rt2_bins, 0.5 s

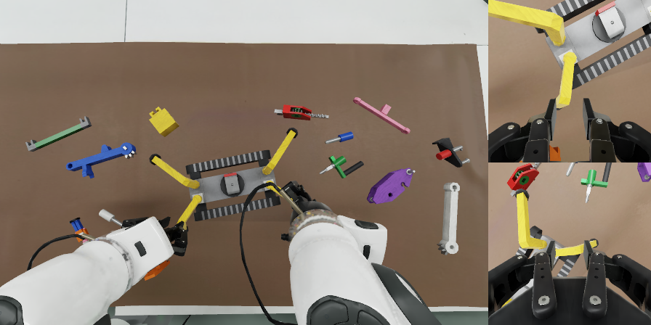R 449 -132 212, 33 -14 -93, -73 -66 -15, 40. L 389 156 183, 17 -18 -97, -30 -94 13, 31. Camera 462 0 748, 11 0 -99, 0 -100 0

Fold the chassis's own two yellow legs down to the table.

0 132 168 114 85 99 150 139 148 132 143 124 149 179 139
